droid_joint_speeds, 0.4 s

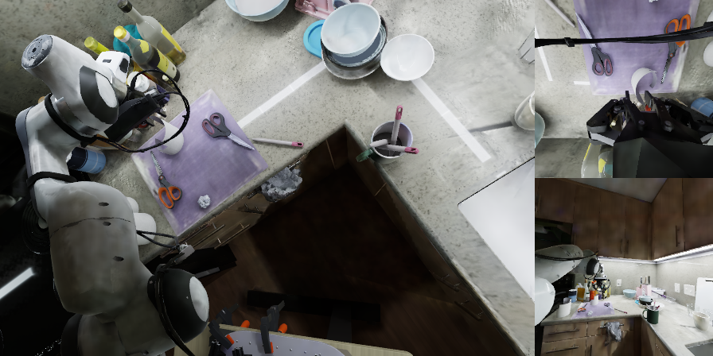R joints 18 56 11 -46 -10 103 -8, 725 316 141, 0 0 -100, -58 81 0, 38. Camera 450 -201 852, 14 26 -96, 3 -97 -26

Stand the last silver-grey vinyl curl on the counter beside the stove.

[-0.01, 0.01, -0.01, -0.16, 0.00, 0.16, 0.05, 0.57]
